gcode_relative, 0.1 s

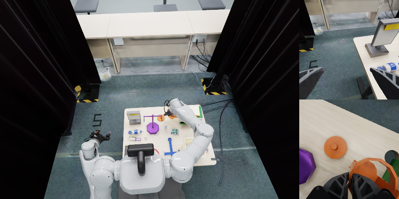R 524 -239 129, 23 10 -97, 40 -92 -1, 5. L 353 315 227, 77 -19 -61, -23 -97 1, 79. Camera -155 -43 1414, 56 -1 -83, -5 -100 -2

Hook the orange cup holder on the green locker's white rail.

T1 G91 G1 X0.0 Y0.0 Z0.0 A0.0 B0.0 C0.0 S0.0
